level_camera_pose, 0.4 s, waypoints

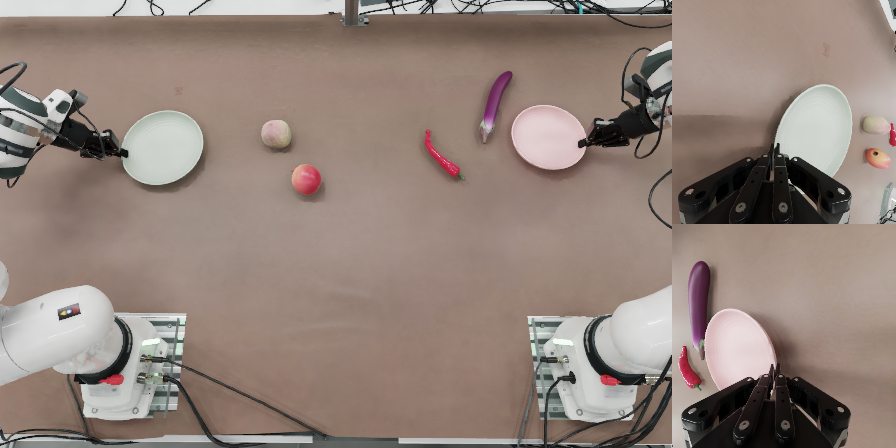R 649 1007 565, -44 90 8, 88 44 -17, 6. L -594 1013 548, 50 86 8, 85 -51 14, 5. Camera 1042, -1 95 32, 100 1 0
R662752391456590508588544483006 L352753387550586508585449514005

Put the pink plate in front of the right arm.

R662752391456589508588545482027 L352753387550586508585450514027
